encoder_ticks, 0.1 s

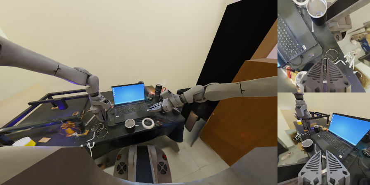R joints 25 -71 -139 -115 67 -5 23, 251 -68 168, 28 74 -61, 94 -35 0, 18. L joints -45 53 156 -110 -28 18 -50, 205 314 101, 1 0 -100, -96 28 -1, 12. Base. Camera -236 26 613, 86 0 -51, 0 -100 0
2336,1238,471,745,2806,1995,2312,18,1540,2648,3822,801,1733,2255,1476,12,0,0,2048

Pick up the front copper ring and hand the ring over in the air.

2336,1238,471,745,2806,1995,2312,18,1566,2650,3823,811,1740,2249,1495,13,0,0,2048
